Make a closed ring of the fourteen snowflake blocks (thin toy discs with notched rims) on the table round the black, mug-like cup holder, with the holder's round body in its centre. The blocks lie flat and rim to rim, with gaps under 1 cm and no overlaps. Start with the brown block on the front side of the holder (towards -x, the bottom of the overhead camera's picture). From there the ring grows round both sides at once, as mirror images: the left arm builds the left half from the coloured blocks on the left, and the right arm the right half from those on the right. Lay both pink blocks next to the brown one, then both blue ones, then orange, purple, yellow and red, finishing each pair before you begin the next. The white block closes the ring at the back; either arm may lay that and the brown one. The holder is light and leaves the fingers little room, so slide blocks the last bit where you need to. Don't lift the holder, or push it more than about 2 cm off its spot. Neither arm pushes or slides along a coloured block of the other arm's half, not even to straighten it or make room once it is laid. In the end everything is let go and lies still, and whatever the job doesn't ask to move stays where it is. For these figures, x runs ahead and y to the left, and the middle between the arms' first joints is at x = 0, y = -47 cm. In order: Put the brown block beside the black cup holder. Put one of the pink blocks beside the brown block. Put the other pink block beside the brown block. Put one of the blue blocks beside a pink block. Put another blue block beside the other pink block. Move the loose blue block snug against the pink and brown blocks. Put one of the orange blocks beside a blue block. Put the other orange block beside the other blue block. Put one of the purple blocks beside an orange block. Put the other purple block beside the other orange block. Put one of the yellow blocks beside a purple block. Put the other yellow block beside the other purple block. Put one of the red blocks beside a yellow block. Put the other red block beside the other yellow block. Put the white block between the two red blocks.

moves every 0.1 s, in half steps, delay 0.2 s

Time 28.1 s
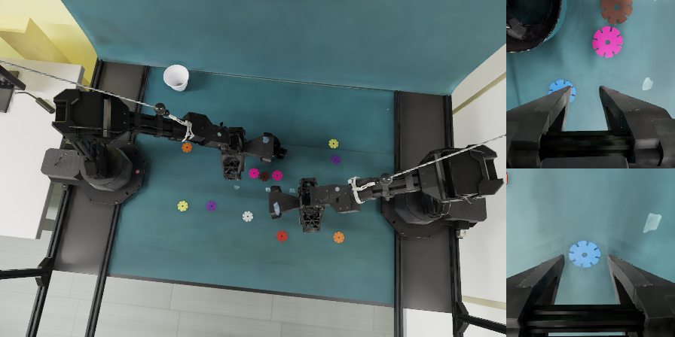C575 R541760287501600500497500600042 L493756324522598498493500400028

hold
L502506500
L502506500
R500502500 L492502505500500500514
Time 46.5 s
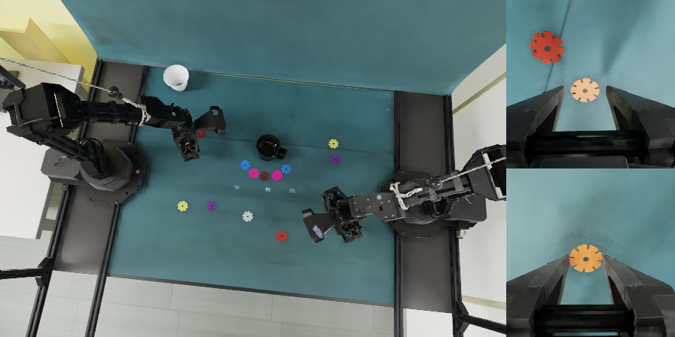C575 R559755283494600498461500592032 L451758340502600501525500403042

R432496622494512517500 L486508497
R434496621494512517500 L486508497
R434496623494512519500 L486508497
R432494626494514519500 L490506499
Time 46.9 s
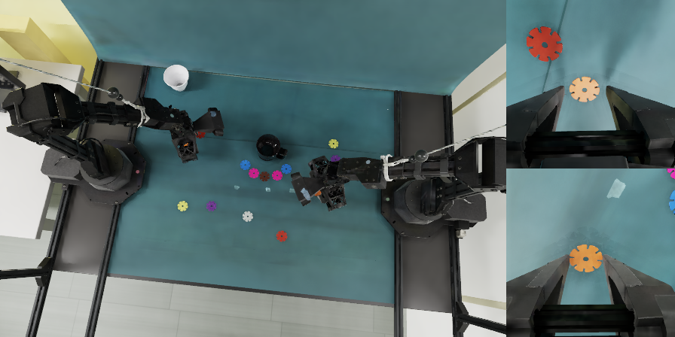C575 R547755306483598494465500594032 L450760339502600501525500403042

R442494604496512517500 L492504499
R456494581495510513500 L496502498
R464504546497506508500 L498502498
R469512527498504504500
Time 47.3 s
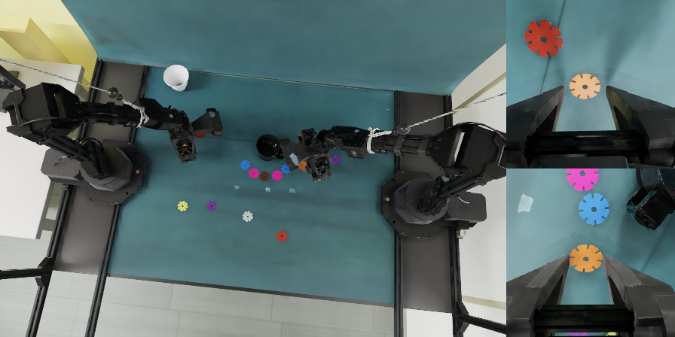C575 R538755325474596492471500596032 L449760339501600501526500403042

R473516513
R477516510
R483506510
R488498505
